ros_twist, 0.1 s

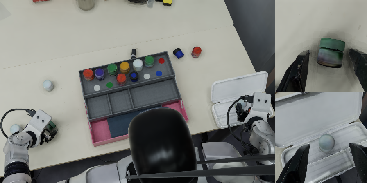R 162 -345 83, 72 -26 -64, -34 -94 0, 55. L 244 320 21, 49 -35 -79, -70 -70 -12, 56. Camera -66 72 950, 37 -8 -92, -20 -98 0

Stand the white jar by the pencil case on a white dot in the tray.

right_twist: {linear: {x: 0.000, y: 0.000, z: 0.000}, angular: {x: 0.00, y: 0.00, z: 0.00}}
right_gripper: {position: 0.056}
left_twist: {linear: {x: -0.005, y: -0.001, z: -0.003}, angular: {x: 0.00, y: 0.00, z: 0.00}}
left_gripper: {position: 0.056}
